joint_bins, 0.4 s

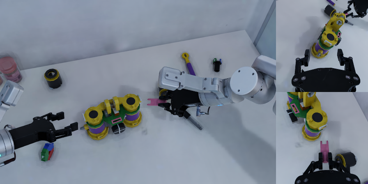R joints 79 47 -96 -75 46 10 33, 576 -157 81, 42 58 -70, 91 -32 27, 12. L joints -52 45 59 -73 -65 26 -39, 555 107 112, 37 -83 -41, -76 -53 38, 60. Camera 205 -3 744, 53 -12 -84, -21 -98 0

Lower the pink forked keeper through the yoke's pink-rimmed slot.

153 134 116 118 89 112 154 0 152 132 105 102 77 148 188 221
